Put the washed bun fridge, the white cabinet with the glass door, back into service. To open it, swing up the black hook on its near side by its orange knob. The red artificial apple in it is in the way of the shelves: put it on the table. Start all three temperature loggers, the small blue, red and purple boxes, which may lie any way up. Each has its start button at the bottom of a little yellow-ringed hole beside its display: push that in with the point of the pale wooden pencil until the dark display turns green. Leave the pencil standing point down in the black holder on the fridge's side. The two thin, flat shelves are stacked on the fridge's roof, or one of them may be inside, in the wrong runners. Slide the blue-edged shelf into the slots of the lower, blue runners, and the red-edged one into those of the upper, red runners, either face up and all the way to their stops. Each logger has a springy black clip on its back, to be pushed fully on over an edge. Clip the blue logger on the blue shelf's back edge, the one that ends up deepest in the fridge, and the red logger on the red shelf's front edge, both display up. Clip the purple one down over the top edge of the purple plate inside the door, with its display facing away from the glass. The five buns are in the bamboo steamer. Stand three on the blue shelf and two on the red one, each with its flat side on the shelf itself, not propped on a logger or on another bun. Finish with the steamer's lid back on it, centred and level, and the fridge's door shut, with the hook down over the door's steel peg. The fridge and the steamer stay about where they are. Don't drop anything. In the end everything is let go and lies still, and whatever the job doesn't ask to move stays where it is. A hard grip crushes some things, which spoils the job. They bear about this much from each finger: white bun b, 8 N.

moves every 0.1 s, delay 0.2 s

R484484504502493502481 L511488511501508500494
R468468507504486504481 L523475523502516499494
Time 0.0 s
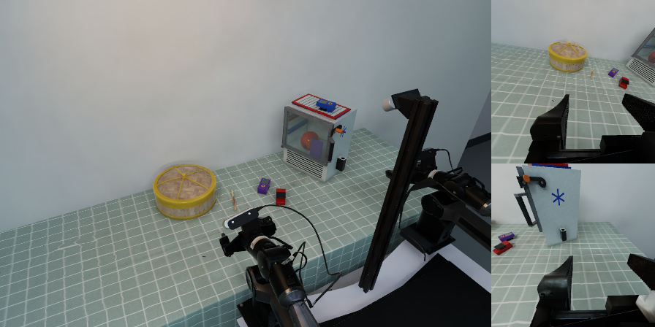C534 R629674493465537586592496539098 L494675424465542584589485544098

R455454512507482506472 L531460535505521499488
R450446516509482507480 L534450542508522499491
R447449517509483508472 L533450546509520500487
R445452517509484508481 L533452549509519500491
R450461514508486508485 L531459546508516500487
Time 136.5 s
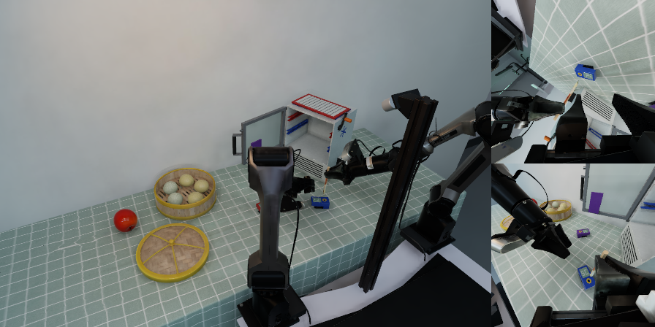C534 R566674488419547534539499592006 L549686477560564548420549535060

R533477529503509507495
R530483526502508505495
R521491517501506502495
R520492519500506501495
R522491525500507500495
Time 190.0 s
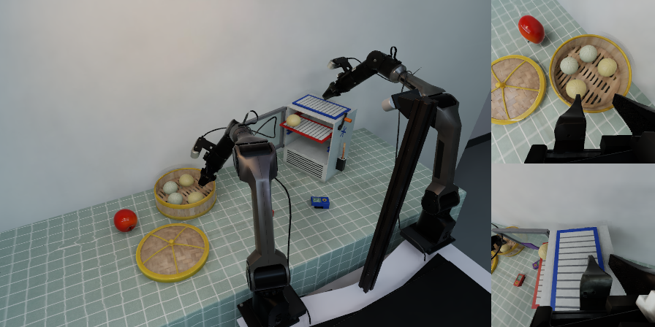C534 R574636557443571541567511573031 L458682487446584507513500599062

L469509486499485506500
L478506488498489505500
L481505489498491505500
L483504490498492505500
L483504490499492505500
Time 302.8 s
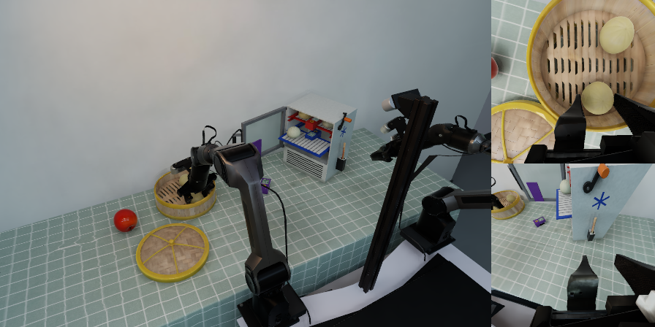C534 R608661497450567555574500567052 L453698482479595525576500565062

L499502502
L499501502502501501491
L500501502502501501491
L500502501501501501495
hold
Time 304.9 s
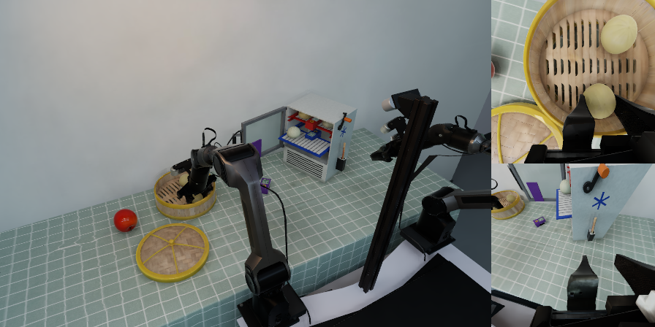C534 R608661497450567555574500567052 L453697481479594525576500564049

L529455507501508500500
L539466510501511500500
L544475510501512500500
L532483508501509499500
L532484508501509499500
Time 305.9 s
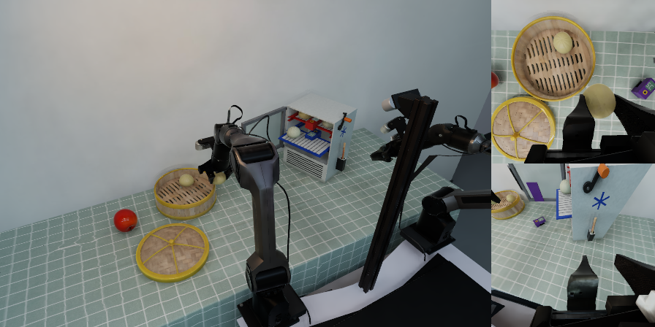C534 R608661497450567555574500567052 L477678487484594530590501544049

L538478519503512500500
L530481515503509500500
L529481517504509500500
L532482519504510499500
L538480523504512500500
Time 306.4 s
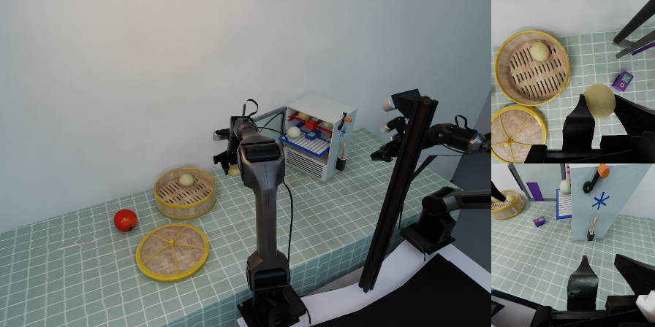C534 R608661497450567555574500567052 L488673492487593534595502532049

L530485518503509499500
L531487517502509499500
L533487519503509499500
L538485523504510499500
L530488518503508499500
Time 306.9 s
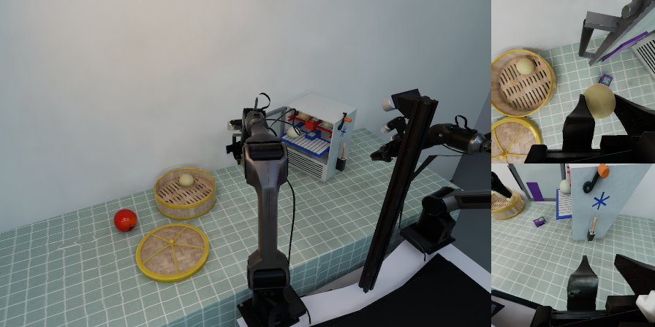C534 R608661497450567555574500567052 L500668499491592539598501519049

L530489518503508499500
L533488520503509499500
L539486523504510499500
L531489517503508499500
L532489517503508499500
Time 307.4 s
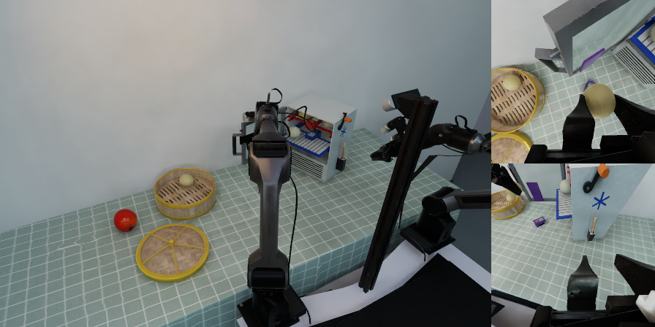C534 R608661497450567555574500567052 L513664508496590544600501507049

L534490518504508499500
L540488521505509499500
L532490516504507499500
L532490515504507499500
L534489516504508499500
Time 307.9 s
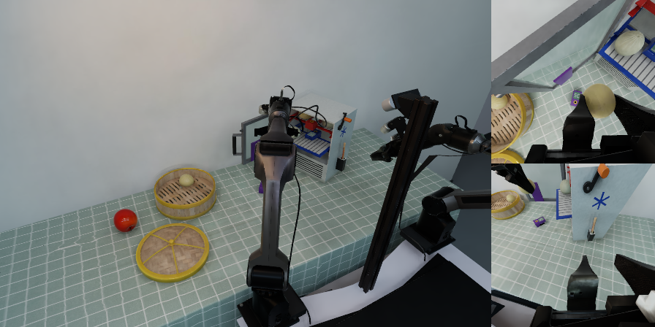C534 R608661497450567555574500567052 L526662515501587549600501497049

L541488518505509499500
L532490513504508499500
L532486508504507499500
L530482505504507498500
L532479505504507498500
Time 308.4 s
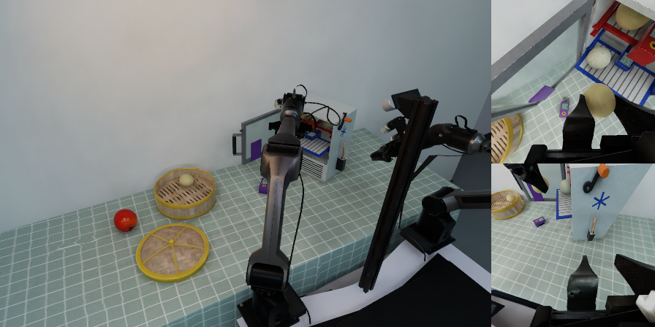C534 R608661497450567555574500567052 L538659521506585553599501488049

L529481503504507498500
L523485502503505498500
L516495503501504499500
L511501505
L509504506
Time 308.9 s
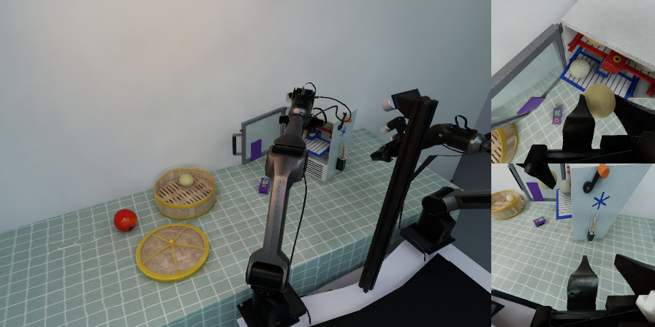C534 R608661497450567555574500567052 L547654523510582556598501481049

L508504505
L508502505
L508501504502502498500
L508501505502502498500
L508500505503502498500
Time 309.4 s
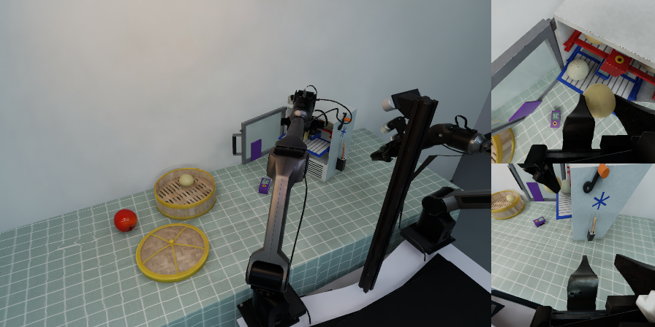C534 R608661497450567555574500567052 L548658525510583554598501481049

L508497504503501498500
L507496503502501498500
L507494502
L506494502
L506494502
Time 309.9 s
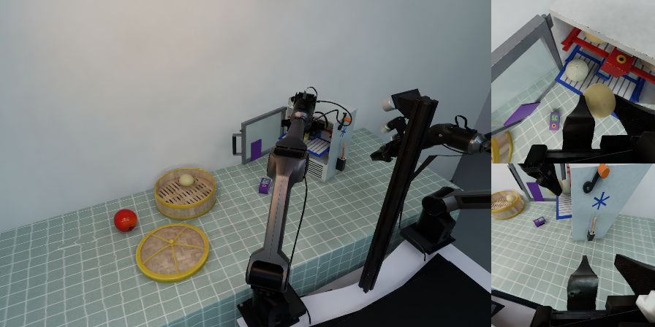C534 R608661497450567555574500567052 L548660526510583555598501480049

L505494501
L504496500
L502498500
hold
hold
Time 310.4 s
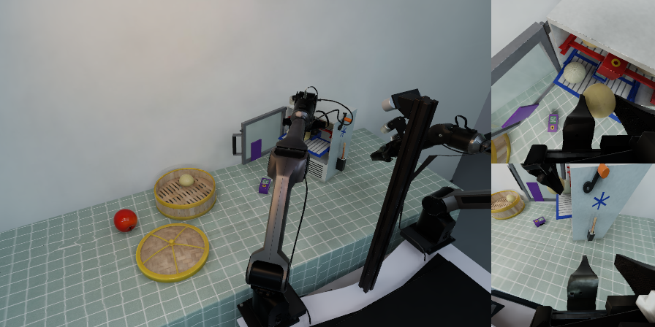C534 R608661497450567555574500567052 L550659526512582556598500479049

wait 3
L499508503
L498513506
L498513507
L498514507
L497513506
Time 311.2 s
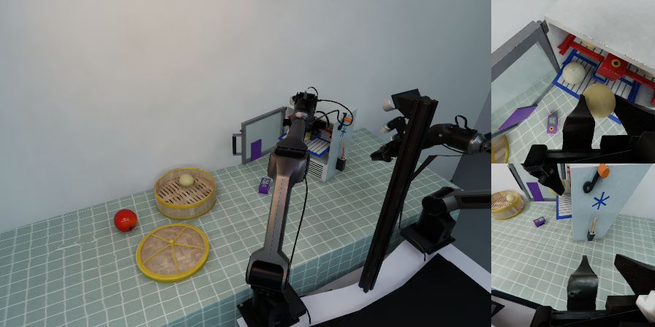C534 R608661497450567555574500567052 L550660527512582556598499479049

L497511506
L497511506
L497509505
L497510504
L497510503
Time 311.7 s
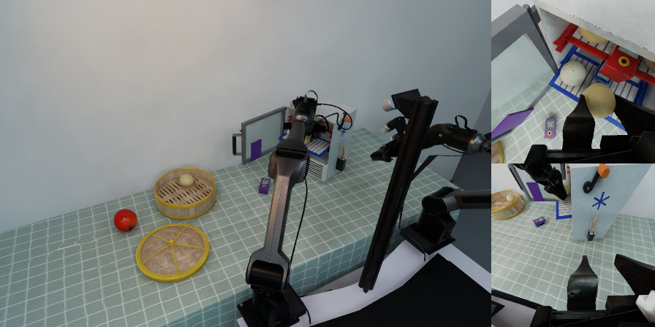C534 R608661497450567555574500567052 L551664529513582556598499479049

L497509503
L497506502
L497504502
L497503502
L496503502
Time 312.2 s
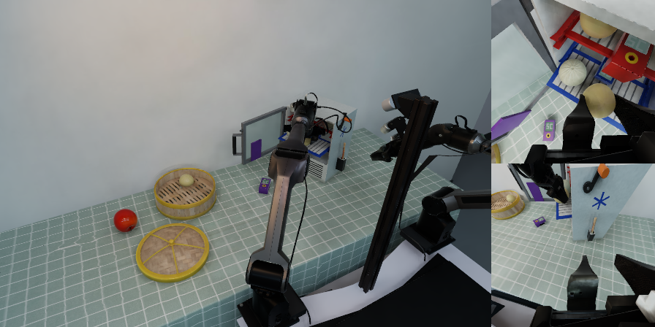C534 R608661497450567555574500567052 L551667529513582555598499479049

L496503502
L497502501
L498500501500500500513
L499500500500500500513
L499499500500500500507
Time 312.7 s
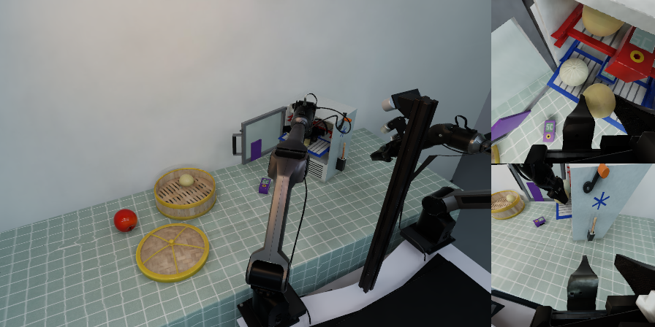C534 R608661497450567555574500567052 L551667530512582556598499479055

hold
hold
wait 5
L500490492
L500481485
L490475479500499501500
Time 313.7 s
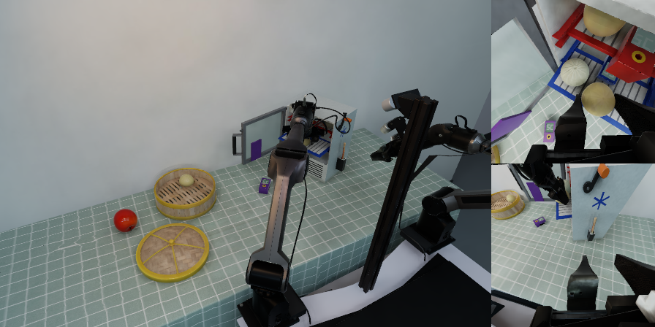C534 R608661497450567555574500567052 L550667529512582556598499479061

L478474477500497501500
L467485480499494502500
L459496484499492502500
L454502488500491502500
L468503494501494501500
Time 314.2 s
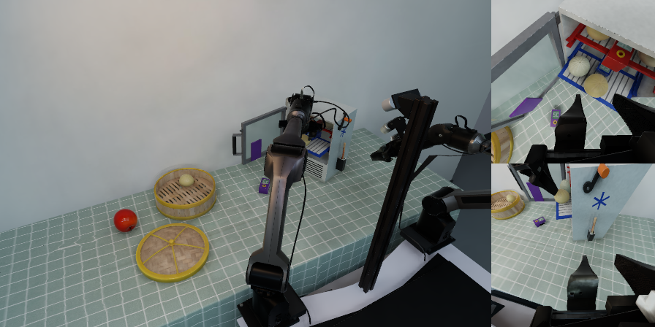C534 R608661497450567555574500567052 L542658521510582556598500483061

L469502493501494501500
L466503491501493501500
L461504487501492502500
L471502492502494501500
L470503491502494501500
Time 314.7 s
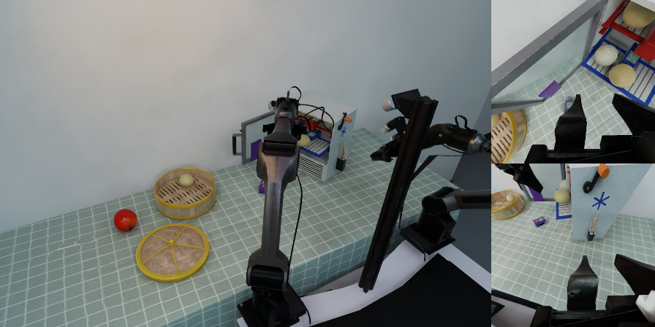C534 R608661497450567555574500567052 L528660517504583556600501492061

L468505488502493501500
L463507484502492502500
L472505489501494502500
L471506488502494502500
L468507486502493501500
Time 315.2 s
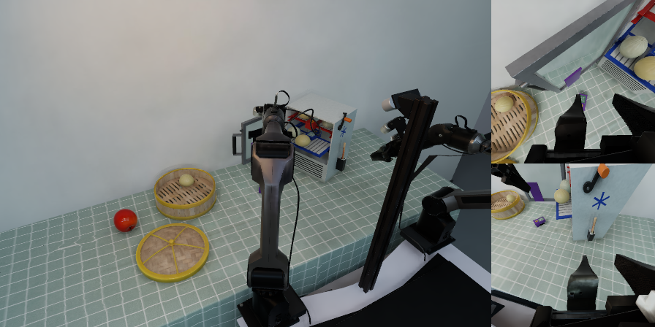C534 R608661497450567555574500567052 L514662512497582557600502502061

L464510482502492501500
L473507488502494501500
L473507487502494501500
L470509485503493502500
L466512481503492502500
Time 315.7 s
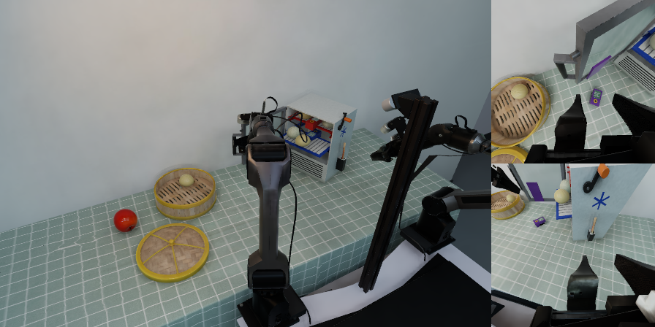C534 R608661497450567555574500567052 L503665506491581558599503510061

L474509486502494501500
L474509487503494501500
L471511485503493501500
L466514482504492501500
L475510487503494501500
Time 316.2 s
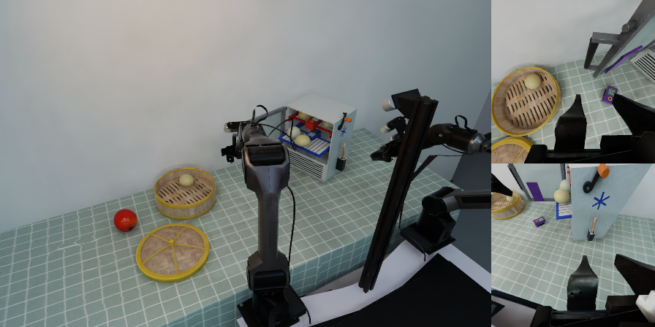C534 R608661497450567555574500567052 L491669499485579559598504520061

L474510489504494502500
L471512489505493502500
L466516487506492502500
L474512490504494501500
L474511495505495501500
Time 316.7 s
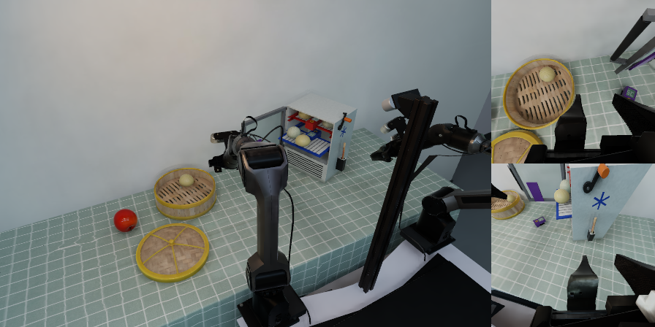C534 R608661497450567555574500567052 L478675493477576561595504531061

L469513498507495501500
L464519499508494502500
L461523503507494502500
L463523508508494502500
L466521511508495502500
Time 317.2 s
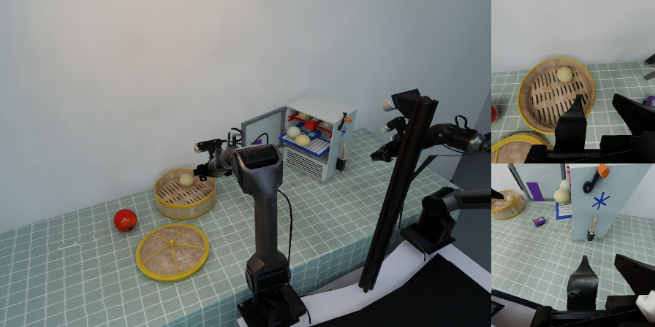C534 R608661497450567555574500567052 L464679492470569566592502540061

L476515509506497502500
L480511510505497502500
L482508512505498502500
L483507512505499502500
L485507510504499501500
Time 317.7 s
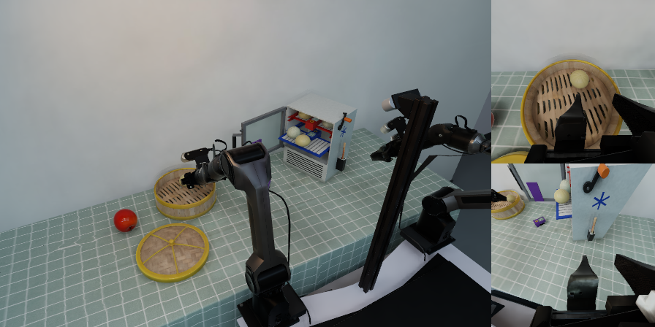C534 R608661497450567555574500567052 L453686495465563569590501544061

L488507508503499501500
L491506507503499501500
L492505506503500501500
L493505506
L492505506503499500500
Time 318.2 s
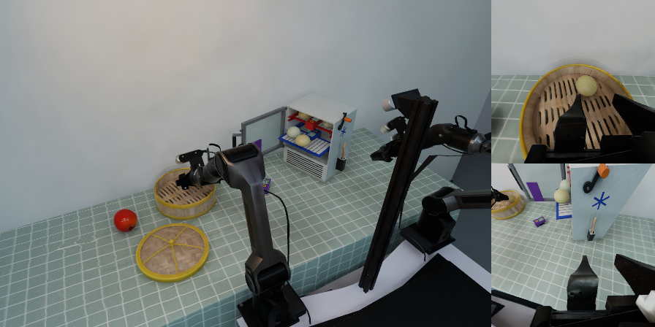C534 R608661497450567555574500567052 L448688498463560571589501546061

L493505506
L496504505
L498502503
L500501502
L500501502
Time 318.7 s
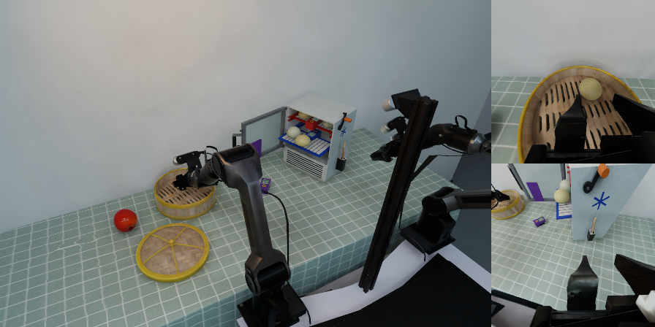C534 R608661497450567555574500567052 L446690499462558572588500547061

L500502502
L500501502
hold
hold
hold
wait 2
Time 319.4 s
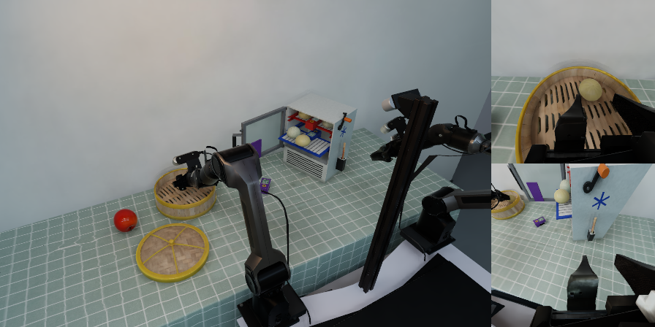C534 R608661497450567555574500567052 L446690500462558572588499547061

L497507505
L494513510
L494512509
L495511510
L496508511500501501500
L496507511
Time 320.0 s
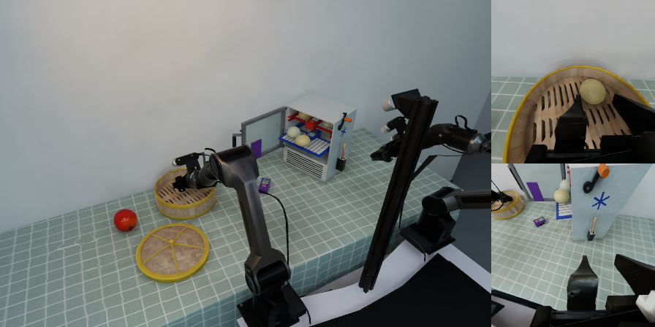C534 R608661497450567555574500567052 L444694503462558572588499547061

L497507509
L498506508
L498505508
L498504507
L498504507
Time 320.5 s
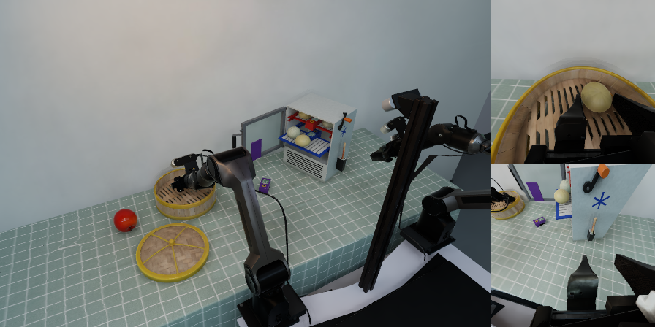C534 R608661497450567555574500567052 L442697506462558572588499547061

L499504505
L500504504
L501503502
L501502501
L501502500499500500492
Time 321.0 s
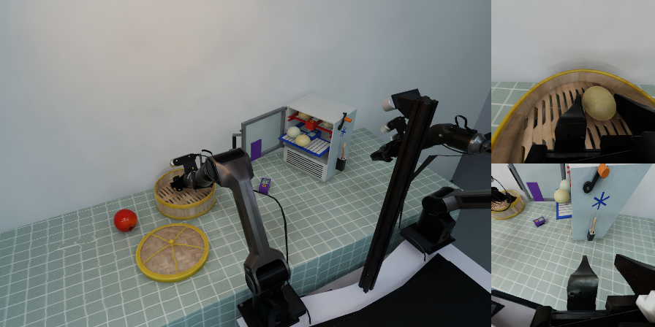C534 R608661497450567555574500567052 L441698509462557573588499547061

L501502499499500500492
L502502499499500500495
L502502499
L501502499
L501502499
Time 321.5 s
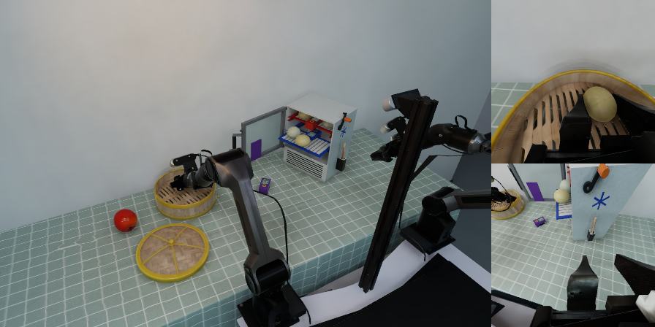C534 R608661497450567555574500567052 L441698509462557573588500547054

L501502499499500500494
L501502499499500500494
L501502499
L501502499
L501502499
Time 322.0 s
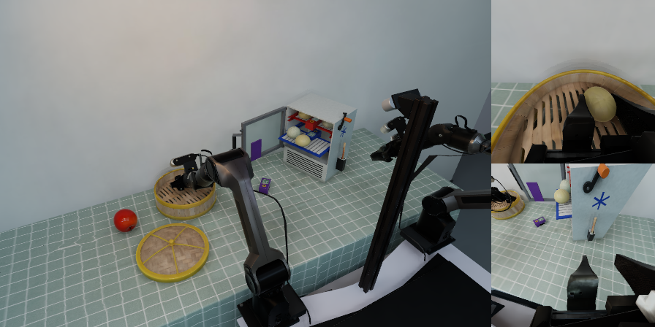C534 R608661497450567555574500567052 L441698509461557573588500547049

L501502499
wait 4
L501485496
L501468493
L514458491499502499500
L526450492500504499500
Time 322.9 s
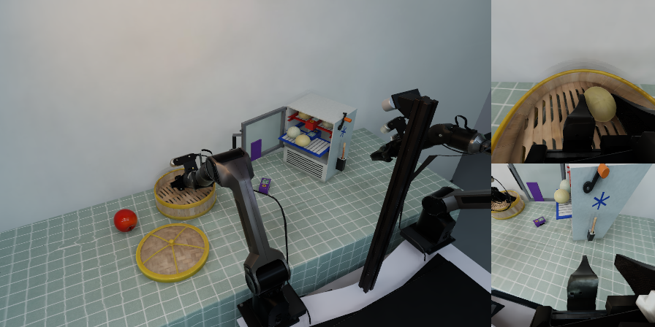C534 R608661497450567555574500567052 L442697507462559571588500547049

L536459493500505499500
L542471494500505499500
L543481494499505499500
L531485496500504499500
L530485495500504499500
